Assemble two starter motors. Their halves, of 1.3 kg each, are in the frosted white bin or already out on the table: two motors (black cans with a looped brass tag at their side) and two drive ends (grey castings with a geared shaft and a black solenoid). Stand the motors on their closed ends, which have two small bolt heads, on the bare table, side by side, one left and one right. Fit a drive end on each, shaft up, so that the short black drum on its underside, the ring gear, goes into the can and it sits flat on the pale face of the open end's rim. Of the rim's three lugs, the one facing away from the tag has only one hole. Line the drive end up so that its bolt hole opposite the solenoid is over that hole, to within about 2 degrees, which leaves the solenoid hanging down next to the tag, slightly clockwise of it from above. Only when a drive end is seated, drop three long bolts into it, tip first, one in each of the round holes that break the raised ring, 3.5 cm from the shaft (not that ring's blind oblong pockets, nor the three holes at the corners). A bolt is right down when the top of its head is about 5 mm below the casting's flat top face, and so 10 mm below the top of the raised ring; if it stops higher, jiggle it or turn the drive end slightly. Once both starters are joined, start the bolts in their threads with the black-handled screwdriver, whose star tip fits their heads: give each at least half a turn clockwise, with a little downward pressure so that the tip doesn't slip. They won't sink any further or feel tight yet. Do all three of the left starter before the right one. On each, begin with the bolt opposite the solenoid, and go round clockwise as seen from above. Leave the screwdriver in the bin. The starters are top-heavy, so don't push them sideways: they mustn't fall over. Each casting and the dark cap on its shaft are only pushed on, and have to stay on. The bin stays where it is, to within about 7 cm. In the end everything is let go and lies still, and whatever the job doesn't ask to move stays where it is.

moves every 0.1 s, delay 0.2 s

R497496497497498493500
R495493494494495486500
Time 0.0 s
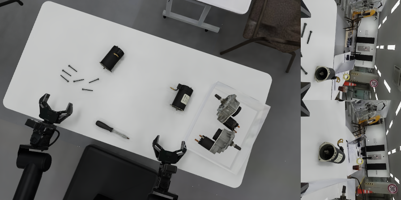C584 R522772241521517596597508477107e489726113 L401763284537504593593491463107e371727156

R493489494491493480496e534490480
R492488495489492476500e542488480
R490488503489488474494
R493491509490489475500
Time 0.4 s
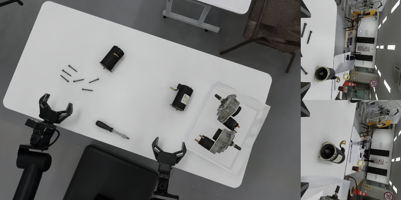C584 R521769239520523595597483484105e496724108 L401763284537504593593491463107e371727156

R498491513490490474500
R499493514490489474500
R499494515490488475495
R500496514490489475495
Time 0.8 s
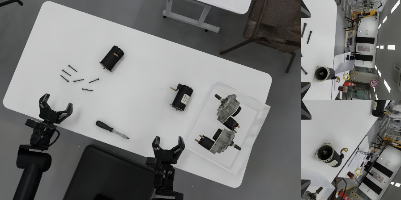C584 R519767242516533593584446504100e508722108 L401763284537504593593491463107e371727156

R500495514490489475494
R499496514489488475500
R500496514489488475500
R500497514489488475500
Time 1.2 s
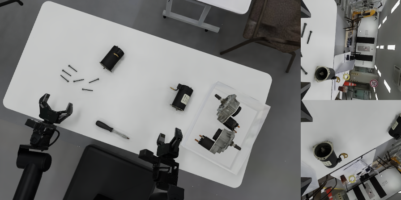C584 R520766247515543589556422528094e519721115 L401763284537504593593491463107e371727156

R500497513489487475500
R501498513488487476500
R502499513488487476495
R502498513488487476495
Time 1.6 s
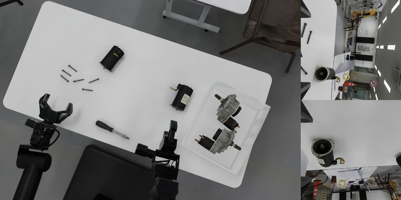C584 R520766252517552583518415550094e529718125 L401763284537504593593491463107e371727156

R502499513487487476500
R503498514486487477500
R504498514486486477500
R505496514486486477500
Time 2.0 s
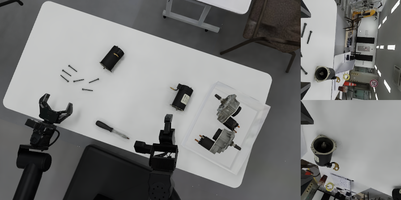C584 R521766256522562575479428566089e536714136 L401763284537504593593491463107e371727156

R505497513485486478500
R505497515485486479500
R505497515484486479500
R503496516484486480500
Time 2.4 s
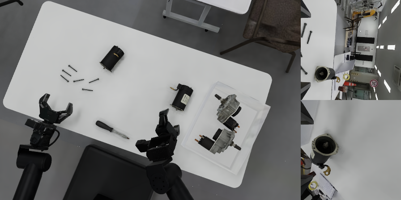C584 R522767260529571564445457572089e541709148 L401763284537504593593491463107e371727156

R504496518484485481500
R505497518483485481500
R505497517482486482500
R504498518482486483500
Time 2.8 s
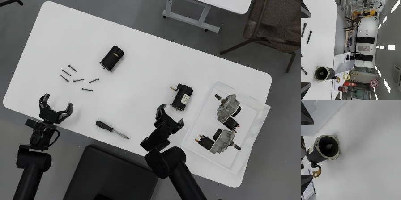C584 R524768265538577552423494564089e542704163 L401763284537504593593491463107e371727156

R505498518484487486500
R505499516486489489500
R509506517492494493500
R511514520498498497500
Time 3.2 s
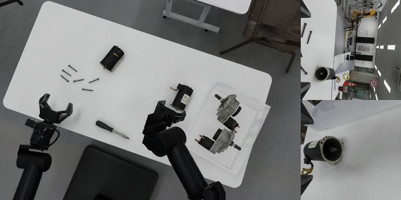C584 R526768270546580540414527544089e537697178 L401763284537504593593491463107e371727156

R509511510
R502503502
hold
hold
